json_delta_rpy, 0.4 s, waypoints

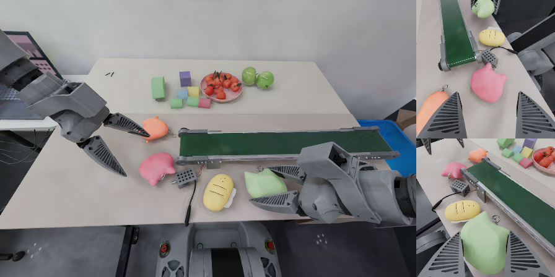R 428 -87 81, 31 43 -85, 79 -62 -2, 95. L 520 263 94, -16 -50 -85, -96 29 1, 118. Camera 309 76 488, 55 -4 -84, -2 -100 3

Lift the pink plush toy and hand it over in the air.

{"right": {"position": {"x": 1.8, "y": -3.0, "z": -1.0}, "rotation": {"roll": 0.2, "pitch": 0.1, "yaw": -0.3}, "grip": 0.74}, "left": {"position": {"x": 1.8, "y": -0.8, "z": 1.5}, "rotation": {"roll": -0.8, "pitch": 0.1, "yaw": 0.3}, "grip": 1.00}}
